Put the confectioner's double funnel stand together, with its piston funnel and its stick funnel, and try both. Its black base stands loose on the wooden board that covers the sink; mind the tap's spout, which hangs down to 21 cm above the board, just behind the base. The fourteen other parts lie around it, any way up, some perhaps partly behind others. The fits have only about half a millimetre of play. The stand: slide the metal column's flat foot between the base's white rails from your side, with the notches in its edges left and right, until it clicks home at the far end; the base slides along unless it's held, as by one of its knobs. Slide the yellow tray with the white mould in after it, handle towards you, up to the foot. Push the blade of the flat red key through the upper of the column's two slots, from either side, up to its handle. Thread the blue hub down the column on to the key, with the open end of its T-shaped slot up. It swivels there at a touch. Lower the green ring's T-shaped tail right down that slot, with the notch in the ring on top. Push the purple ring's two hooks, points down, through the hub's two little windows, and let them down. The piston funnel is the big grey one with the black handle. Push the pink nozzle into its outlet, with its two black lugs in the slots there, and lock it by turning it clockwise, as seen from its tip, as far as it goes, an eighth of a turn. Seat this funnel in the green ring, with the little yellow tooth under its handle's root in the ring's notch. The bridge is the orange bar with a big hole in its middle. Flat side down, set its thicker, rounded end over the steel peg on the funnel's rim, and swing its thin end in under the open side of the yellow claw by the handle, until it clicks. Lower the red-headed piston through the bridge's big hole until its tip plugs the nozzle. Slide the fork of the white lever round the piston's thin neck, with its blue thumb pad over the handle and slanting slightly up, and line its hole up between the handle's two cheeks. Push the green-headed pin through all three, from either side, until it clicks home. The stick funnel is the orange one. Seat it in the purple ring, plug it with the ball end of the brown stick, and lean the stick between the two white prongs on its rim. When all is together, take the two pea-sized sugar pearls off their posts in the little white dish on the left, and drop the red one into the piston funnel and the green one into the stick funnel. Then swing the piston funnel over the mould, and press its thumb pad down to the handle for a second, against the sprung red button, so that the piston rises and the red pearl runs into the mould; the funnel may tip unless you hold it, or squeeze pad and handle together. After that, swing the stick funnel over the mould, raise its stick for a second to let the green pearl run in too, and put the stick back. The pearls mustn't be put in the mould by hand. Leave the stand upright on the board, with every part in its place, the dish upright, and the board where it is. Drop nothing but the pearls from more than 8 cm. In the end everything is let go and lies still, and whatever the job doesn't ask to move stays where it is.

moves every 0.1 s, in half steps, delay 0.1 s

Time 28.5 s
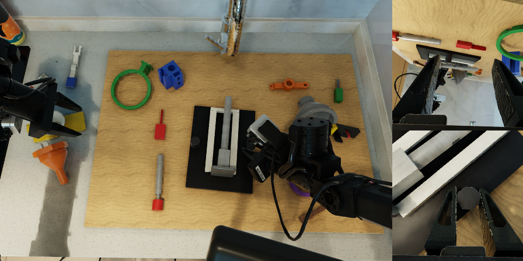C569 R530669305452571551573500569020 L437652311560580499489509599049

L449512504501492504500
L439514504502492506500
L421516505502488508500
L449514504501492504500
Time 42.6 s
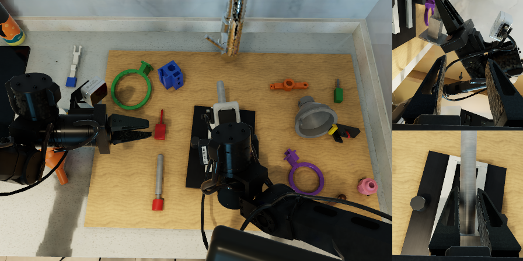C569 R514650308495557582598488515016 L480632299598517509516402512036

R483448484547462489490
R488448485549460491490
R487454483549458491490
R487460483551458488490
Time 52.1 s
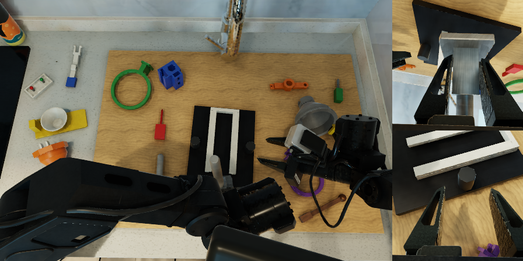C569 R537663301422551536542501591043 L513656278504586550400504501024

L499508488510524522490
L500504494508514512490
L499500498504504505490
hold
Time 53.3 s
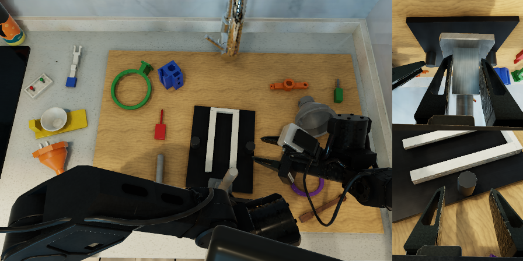C569 R534665302422551536543501591043 L513656277502585553401496510024

R483508507
R489506505
R489506505
R488506508
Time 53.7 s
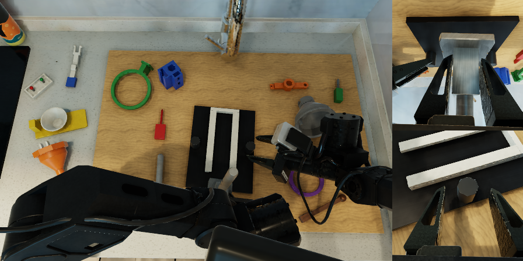C569 R532667303422551536542501591043 L513656277502585553401496510024

R487506506
R491504505502500499466
R495500504502500499466
R496498501501500502479
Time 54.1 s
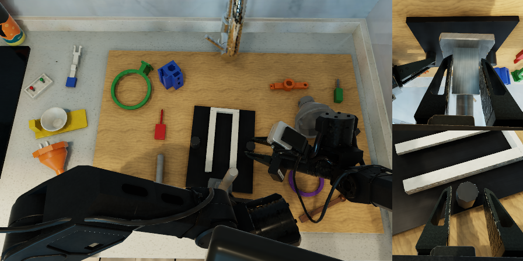C569 R530668304422551536543501591021 L513656277502585553401496510024

R498498501501500502488
R499498502502500499488
R499500502502500499488
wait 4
L502514508
L502524514501500498490
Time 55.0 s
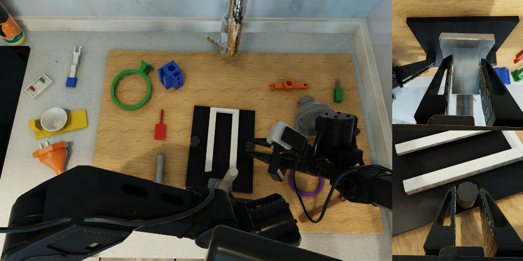C569 R530668304422551536543500591022 L514656277503585553401497510024

L497526513
L492524510
L498520509
L500518508
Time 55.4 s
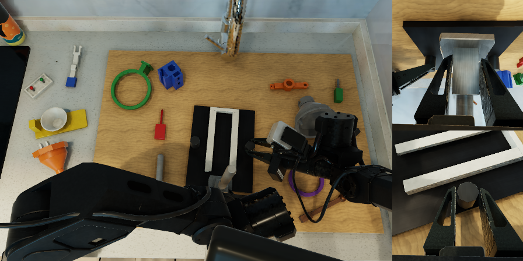C569 R530668304422551536543500590022 L513660279503584554401497510024

L497514505
L497512505
L499514504
L499516504
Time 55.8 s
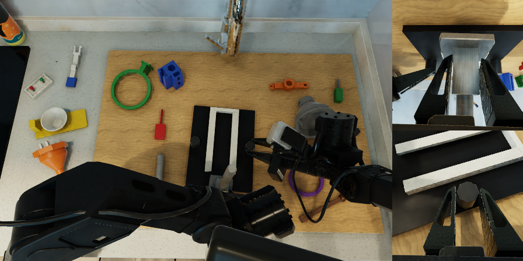C569 R530668304422551536543500590022 L514662280503584554401498510024

L499518504
L497512503
L497506503
L498504501
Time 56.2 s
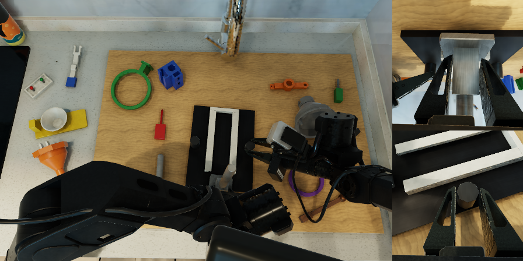C569 R530668304422551536543500590022 L514664281503584554401497510024

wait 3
L497506505499498498490
L496508509498498494490
L494512510
L496510509
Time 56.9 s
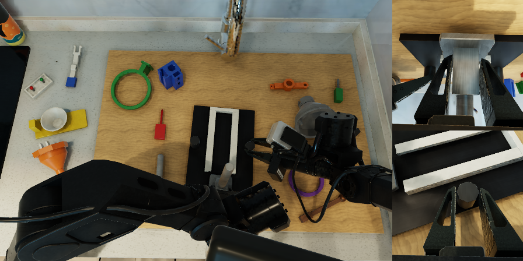C569 R530668304422551536543500590022 L513666282504585553400499509024

L498508507
L500504508
L501502512
L505500511
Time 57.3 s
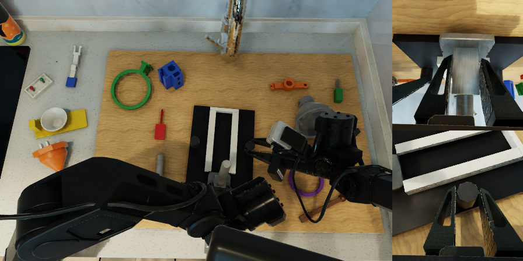C569 R530668304422551536543500590022 L513667283505585553400500509024

L504500515
L502500516
L502500514
L504500515
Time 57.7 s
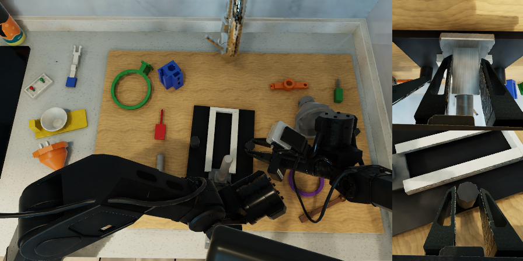C569 R530668304422551536543500590022 L514667286504585553400499509024

L504500515
L503500512
L502500506
hold
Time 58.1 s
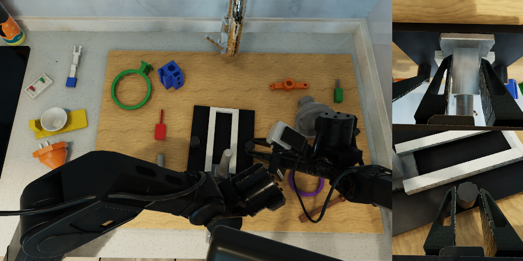C569 R530668304422551537543500590022 L514667287504585553400500509024

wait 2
L502500508
L502500514
L502500514
L501500512
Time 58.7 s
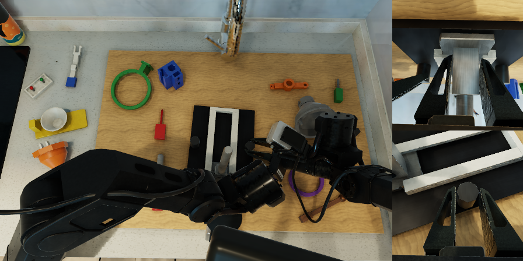C569 R530668304422551537543500590022 L514667289505585553400500509024

L502500514
L502500514
L502500514
L502500514
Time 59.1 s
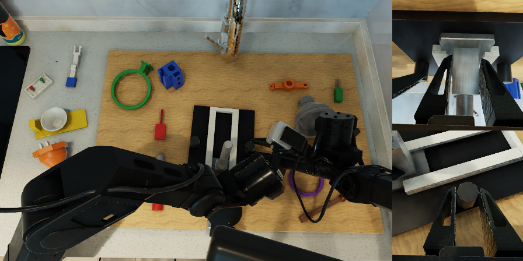C569 R530668304422551537543500590022 L514667291505585553400500509024

L502502514
L502502514
L502500514
L502500514
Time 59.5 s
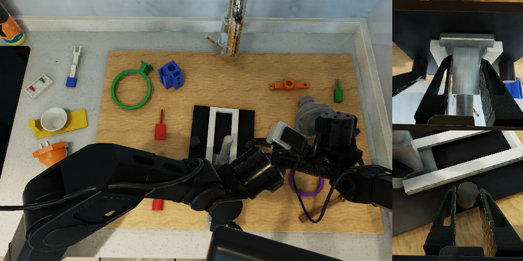C569 R530668304422551537543500590022 L514667294505585553400500509024

L502500514
L502502514
L501502512
L502502514
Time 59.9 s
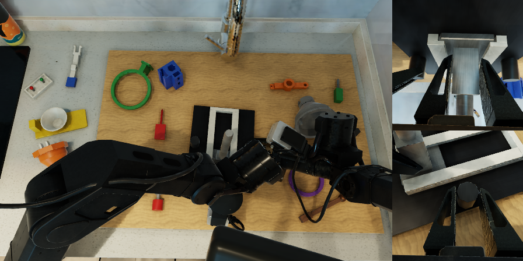C569 R530668304422551537543500590022 L514667297505585553400500509024

L502500516
L502502514
L501502512
L502502514
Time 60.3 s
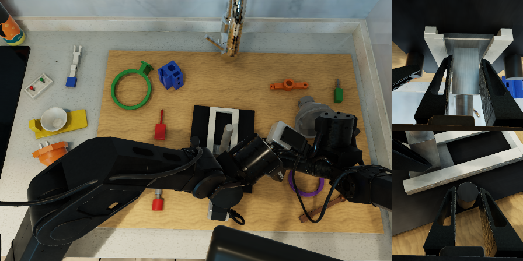C569 R530668304422551537543500590022 L515667299505585553400500509024

L501500512
L502502514
L502502514
L502502514
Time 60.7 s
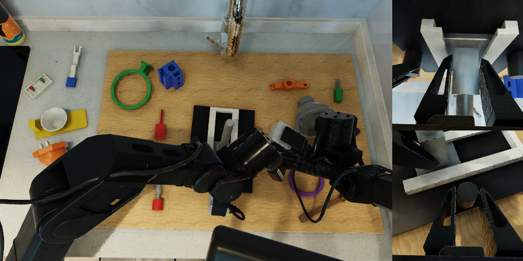C569 R530668304422551537543500590022 L515667302505585553400500509024

L501502512
L502502514
L501502512
L501502512
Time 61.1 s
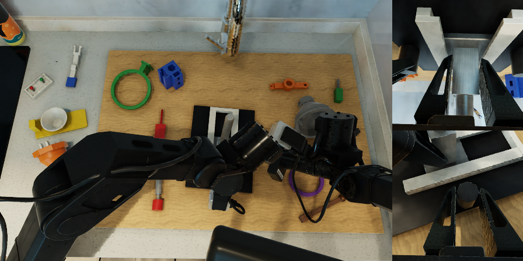C569 R530668304422551537543500590022 L515667304505585553400500509024

L502502514
L502502514
L502502514
L502502514
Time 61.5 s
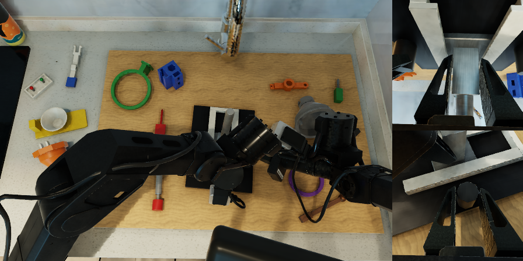C569 R530668304422551537543500590022 L515667307505585553400500509024

L501502512
L501502512
L502502514
L502502514
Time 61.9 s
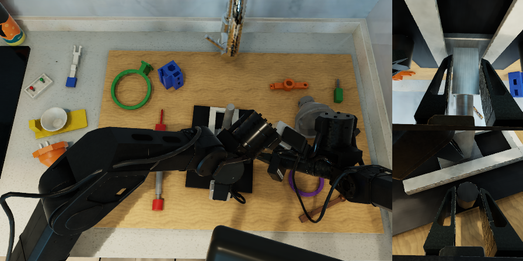C569 R530668304422551537543500590022 L516667309505585553400500509024

L502502514
L501502512
L501502512
L501502512
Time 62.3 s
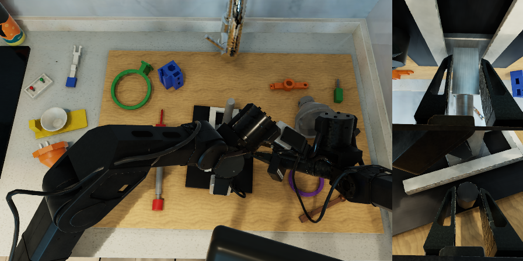C569 R530668304422551537543500590022 L516667312505585553400500509024

L502502514
L502502514
L502502514
L502502514
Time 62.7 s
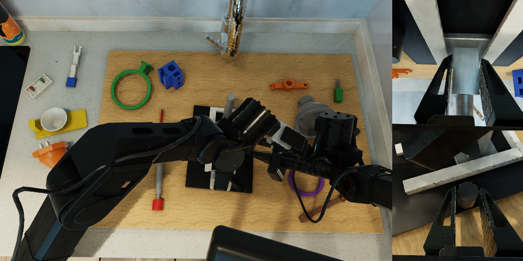C569 R530668304422551537543500590022 L516667314505585553400500509024

L502502514
L501502518
L501502520
R499500496 L499502521
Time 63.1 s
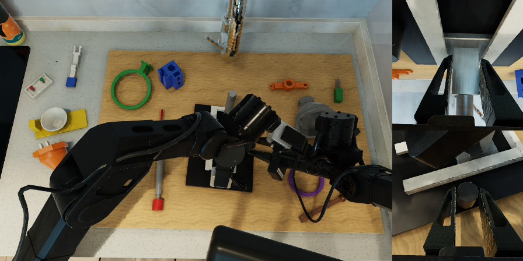C569 R531668305423551538544499590022 L517667315505585552401500510024

R496500495 L498502523
R494500493 L497502528
R494500493 L496500530
R494500491 L494500533504496501490
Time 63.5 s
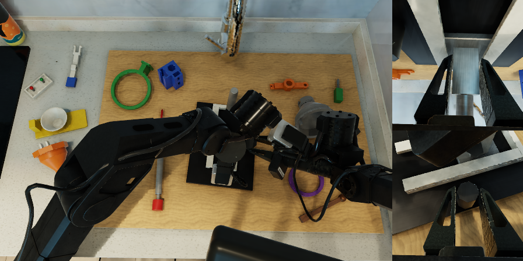C569 R531668306424551539545498590022 L518667316506586551401500512024

R491500490 L493500535504494501490
R491500488497496503490 L491500534506494500490
R489500489497496503490 L490502525504494501490
R491500488495496504490 L491502513
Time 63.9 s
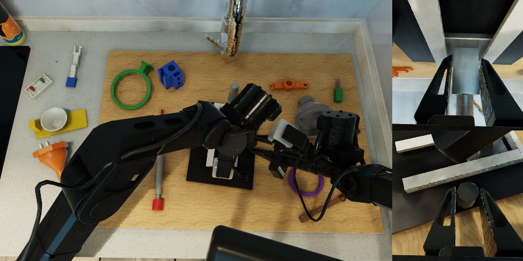C569 R532668306424551539544498590022 L518667320506585552401500511024

R491500488497496503490 L491504511
R491500490 L491502511
R491500490 L491502511
R491500490 L491502511
R491500490 L492502508
R491500490 L492502508
R491500490 L494500514
R491500490 L497500519502500501490
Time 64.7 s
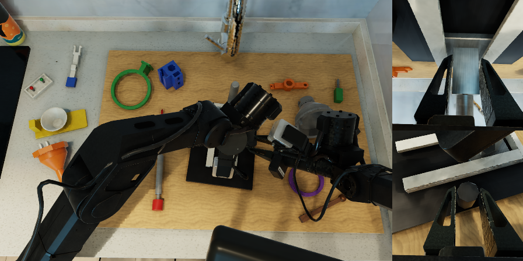C569 R531668306423551539544498590022 L518667320506585552401500511024

R491500490 L498500523
R493500489 L501502518
R494500491 L502502516500502500490
R494500491 L503500520
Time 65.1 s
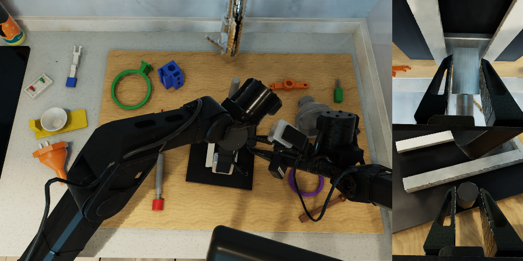C569 R531668306423551539544498590022 L518667322506585552401499512024

R493500489 L500500500500500500490
R491500488 L500500500500500500490
R491500488495496504490
R491500488495496504490
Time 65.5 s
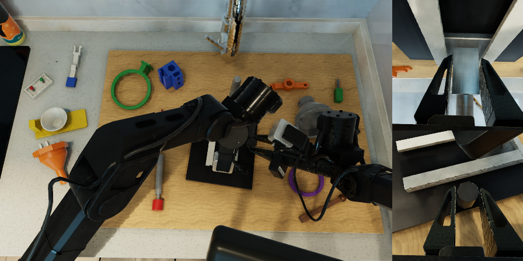C569 R532668306424551539544498590022 L519667323506586551401499513024

R491500488
R491500488 L501500496
R491500488 L501498489
R491500488 L501498487
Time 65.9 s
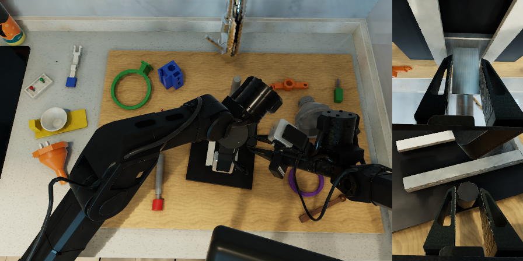C569 R532668306423551539544498590022 L519667322506585552401499513024

R491500488 L500496484
R493500489 L501496481
R494500493 L504496482
R497500497 L506496486
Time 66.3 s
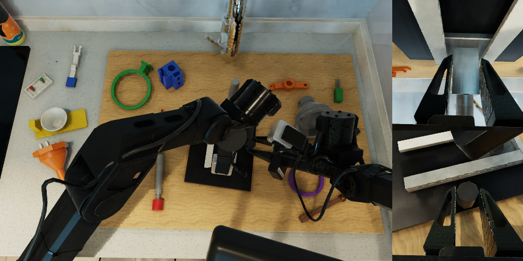C569 R531668305422551537543499590022 L518667321505585552401499512024

L507498488
L508498490
L508496490
L504498493
L504498493
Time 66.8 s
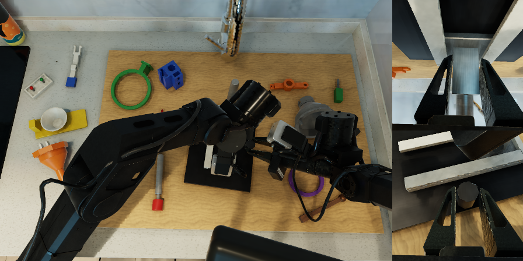C569 R530667305422551537542500591021 L517667321505585552401499512024

L504498493
L505498495
L505498495
L505500495
L505500495
L505498496499500498518
L505498496499500498518
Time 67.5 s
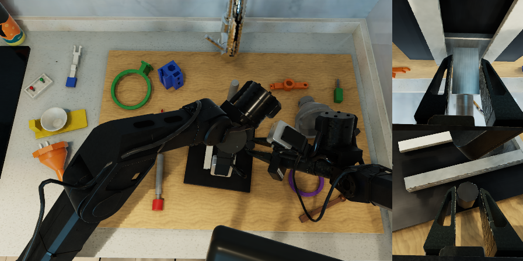C569 R530667304422551536542500591022 L517667320505585552401498512028

L501500498499500498513
L491506506
L493506506
L495504505
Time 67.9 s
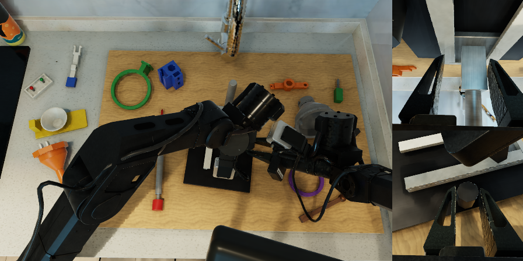C569 R530667304422551536542500591021 L519666319507585552401500513040

L495504504
L496504501
hold
hold
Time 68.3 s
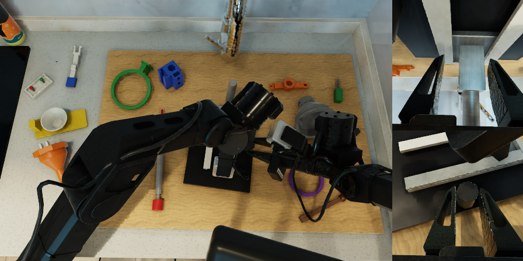C569 R530667304422551536542500591021 L518666320506585552401500512040

hold
L500484500
L500464500
L500448500
L498440499
L488454487501496496500
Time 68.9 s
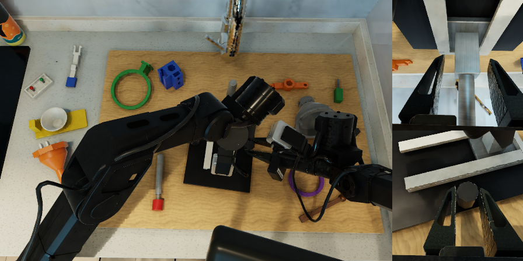C569 R530667304422551536542500591021 L517659320505586551401499512040

L475470476498490494500
L456480462495486495500
L447478457494484493500
L424474450493476489500
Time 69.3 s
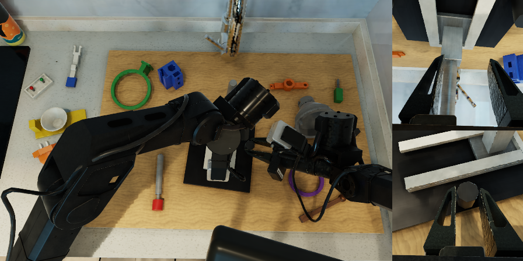C569 R530667304422551536542500591021 L508656312503588548400504499040

L404470445490468486500
L393468442489464484500
L390468445489462484500
L387472450489462484500
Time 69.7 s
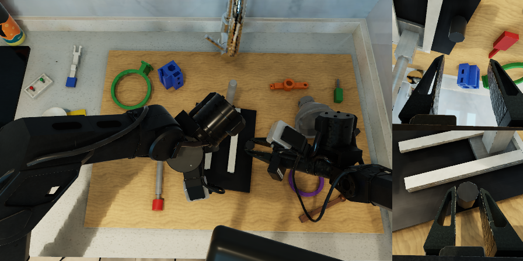C569 R530667304422551536542500591021 L492654302501591541404512475040

L384476455489460482500
L382480462488456480500
L379484467486454481500
L378486477487452483500
